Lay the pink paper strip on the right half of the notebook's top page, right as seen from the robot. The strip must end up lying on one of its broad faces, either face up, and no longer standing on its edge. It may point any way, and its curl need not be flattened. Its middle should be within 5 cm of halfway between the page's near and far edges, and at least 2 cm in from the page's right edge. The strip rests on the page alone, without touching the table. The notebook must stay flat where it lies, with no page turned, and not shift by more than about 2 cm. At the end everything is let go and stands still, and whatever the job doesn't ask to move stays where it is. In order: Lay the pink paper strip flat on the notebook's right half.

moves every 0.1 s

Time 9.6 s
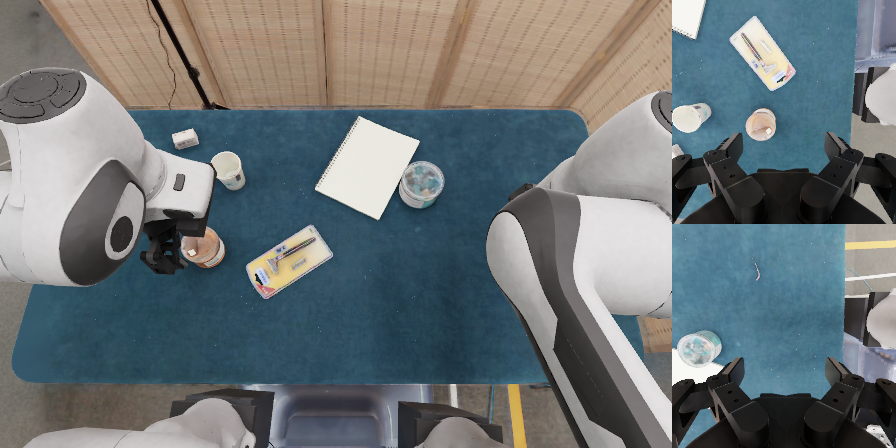C569 R565642291498600499490499400085e555557175 L439643300498600499493498400085e431558183

R510510504500498500460
R520520508500496500460
R535536514500494500460
R541543517500492499468
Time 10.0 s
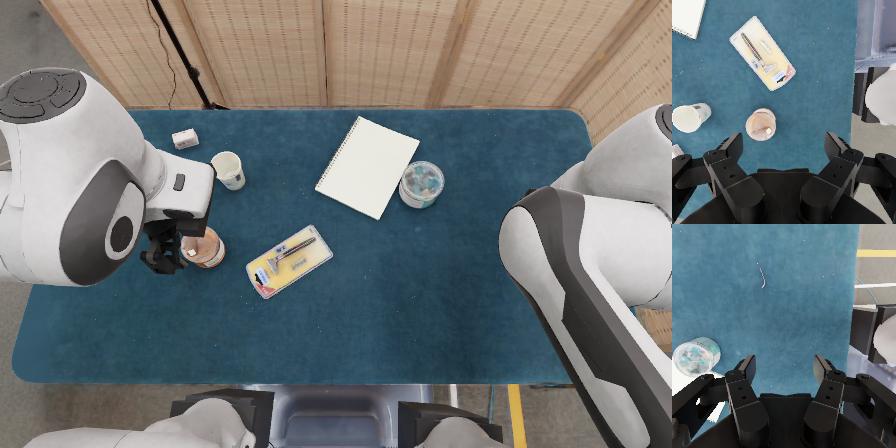C569 R575652295498600499497499400057e557554182 L439643300498600499493498400085e431558183

R543546518501491499478
R541546517501491499488
R539547516501491500500
R537549516500491499500
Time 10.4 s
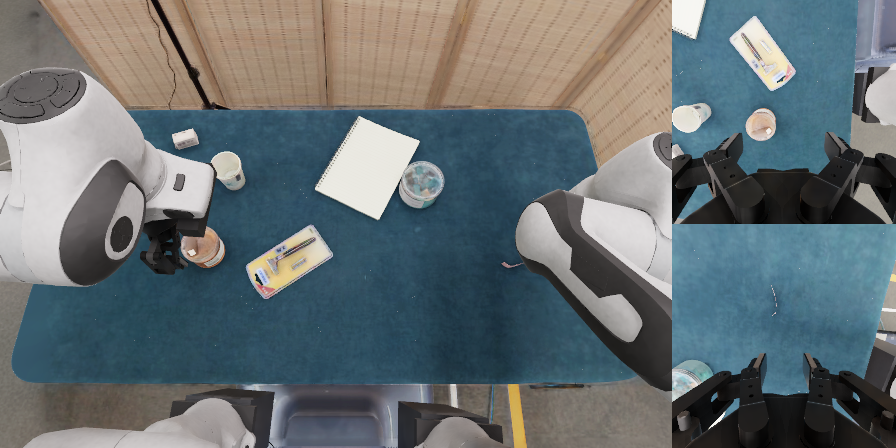C569 R592672301499600499511500401040e562550203 L439643300498600499493498400085e431558183

R534552516500491499500
R531553514500491499500
R523549510501493500500
R516543509501494500500
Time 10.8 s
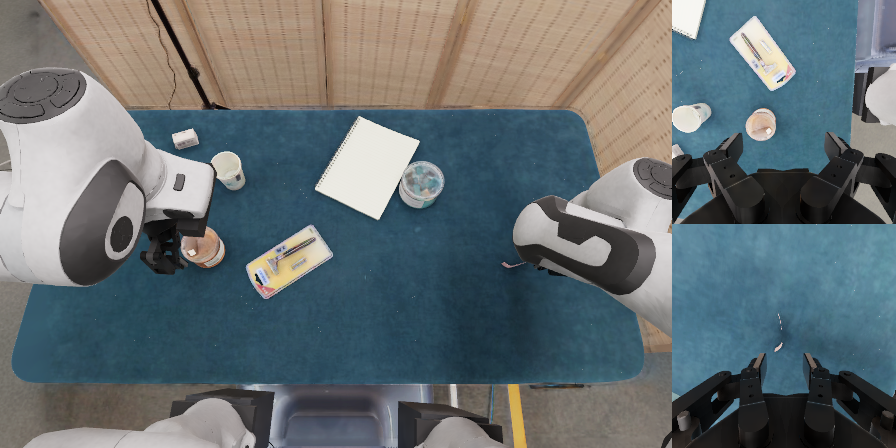C569 R603693305500600499522499403040e567552227 L439643300498600499493498400085e431558183

R507531506501495500500
R504524504500497500500
R502514502
R501510502500498500500
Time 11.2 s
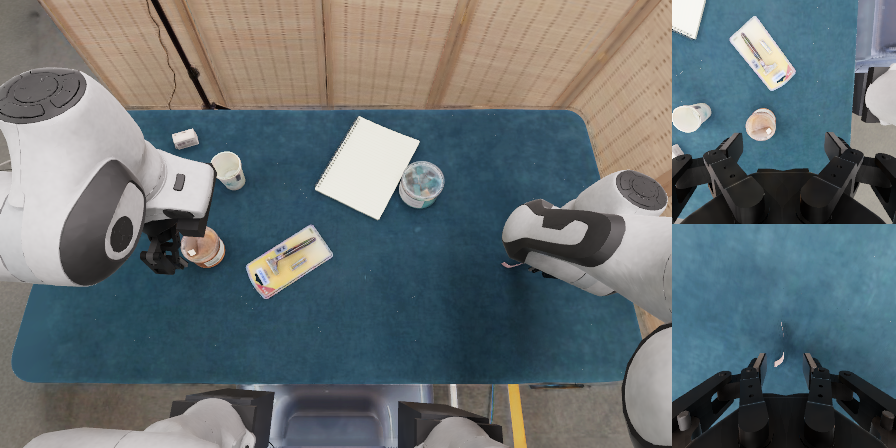C569 R605702306500600499526499404040e568555237 L439643300498600499493498400085e431558183

R500505502
R500502501
hold
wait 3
R501508500
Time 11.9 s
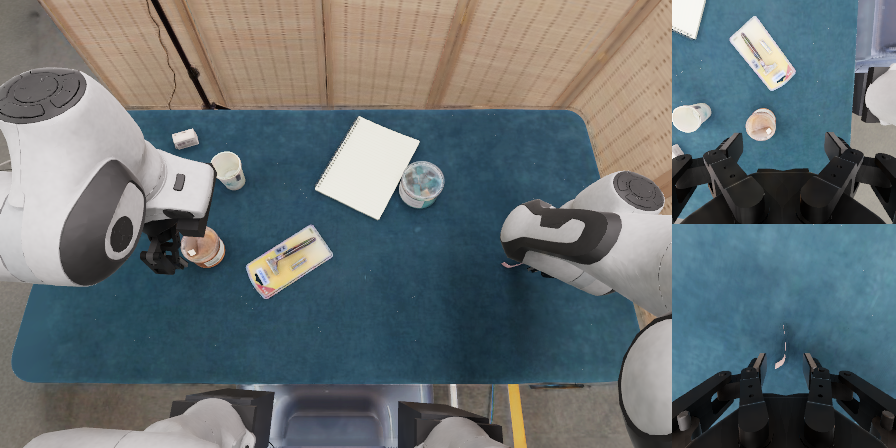C569 R605703306500600500527499404040e568556239 L439643300498600499493498400085e431558183

R502516500
R503522501500501500500
R502521502
R501517502
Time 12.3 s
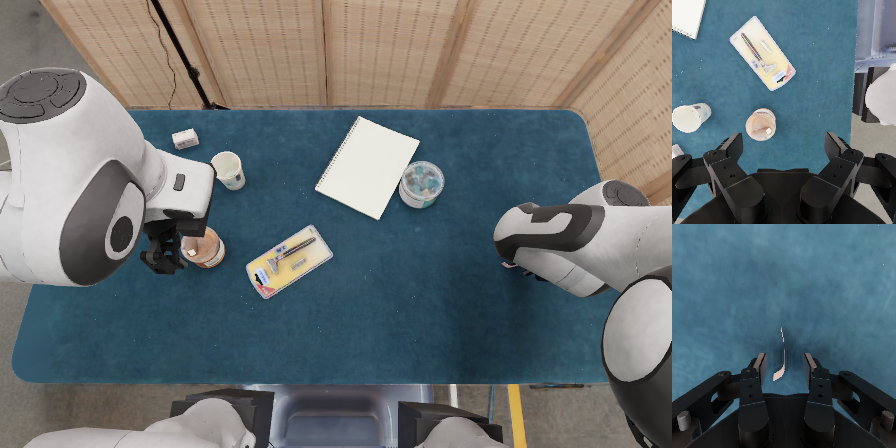C569 R605711306500600499527499404040e570559245 L439643300498600499493498400085e431558183

R501516501
R501510501501500500460
R500504502501500500460
R500499501500500500464
